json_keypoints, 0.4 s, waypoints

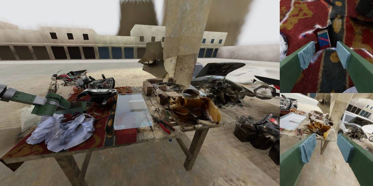R 261 -469 311, 93 3 -37, 13 -95 27, 45. L 676 448 21, 61 19 -77, 30 -95 0, 48. Base. Camera 132 -3 430, 91 0 -42, 0 -100 0
{"right": {"points": [149.8, -472.0, 355.1, 256.9, -437.9, 301.9, 265.6, -499.6, 319.2]}, "left": {"points": [602.8, 424.7, 113.4, 686.2, 415.6, 21.1, 665.7, 480.1, 21.2]}, "base": [0.0, 0.0, 0.000]}

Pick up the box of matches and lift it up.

{"right": {"points": [149.9, -472.0, 355.0, 257.0, -438.3, 301.9, 265.6, -499.3, 319.1]}, "left": {"points": [606.7, 425.8, 106.5, 690.1, 416.6, 14.3, 669.8, 481.2, 14.4]}}
